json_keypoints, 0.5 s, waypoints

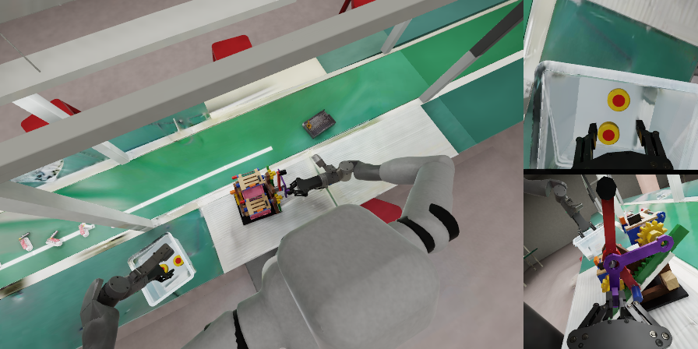R 264 -99 99, 13 99 0, 89 -12 -44, 8. L 223 450 88, 11 -25 -96, -92 -38 -1, 57. Camera 129 95 1014, 26 -13 -96, -45 -89 0
{"right": {"points": [248.3, -217.6, 99.2, 251.8, -97.0, 104.9, 276.5, -100.4, 92.6]}, "left": {"points": [209.9, 479.7, 203.6, 187.7, 435.6, 87.8, 258.4, 464.9, 88.3]}}

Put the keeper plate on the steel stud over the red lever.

{"right": {"points": [244.9, -218.4, 100.5, 252.6, -98.3, 105.2, 270.4, -100.8, 96.3]}, "left": {"points": [209.1, 479.9, 202.7, 186.7, 435.8, 86.8, 257.8, 465.1, 87.5]}}
